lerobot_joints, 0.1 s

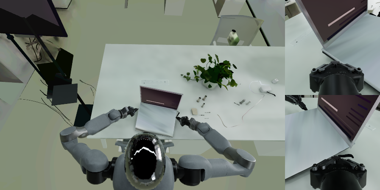R joints -41 20 -34 89 42 4 -18, 485 -293 38, 58 53 -61, 76 -63 17, 0. L joints 23 -42 49 -88 -42 14 8, 558 49 45, 51 -61 -61, -84 -51 -20, 0. Camera -95 12 1377, 52 0 -86, 2 -100 1
{"right_j1.pos": -41.4, "right_j2.pos": 19.9, "right_j3.pos": -33.6, "right_j4.pos": 88.8, "right_j5.pos": 41.8, "right_j6.pos": 3.7, "right_j7.pos": -18.3, "right_grip.pos": 0, "left_j1.pos": 23.0, "left_j2.pos": -42.2, "left_j3.pos": 48.7, "left_j4.pos": -87.6, "left_j5.pos": -42.4, "left_j6.pos": 13.8, "left_j7.pos": 7.5, "left_grip.pos": 0}

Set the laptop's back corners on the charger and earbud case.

{"right_j1.pos": -40.4, "right_j2.pos": 20.1, "right_j3.pos": -32.8, "right_j4.pos": 86.3, "right_j5.pos": 42.1, "right_j6.pos": 7.9, "right_j7.pos": -22.2, "right_grip.pos": 0, "left_j1.pos": 24.1, "left_j2.pos": -44.9, "left_j3.pos": 48.2, "left_j4.pos": -91.8, "left_j5.pos": -43.7, "left_j6.pos": 14.8, "left_j7.pos": 4.6, "left_grip.pos": 0}
